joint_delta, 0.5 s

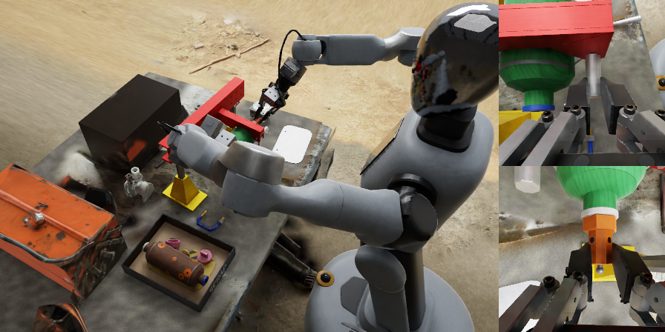R joints 4 28 -37 99 19 -25 -57, 539 -173 204, 32 48 -81, 94 -7 33, 20. L joints 118 60 -65 -87 -79 -2 50, 499 66 232, -6 -59 -81, -100 10 0, 14. Camera 40 778 1189, 32 -58 -75, -87 -49 1

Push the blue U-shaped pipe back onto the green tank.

R500501498499498497499480 L498501500499498501499515
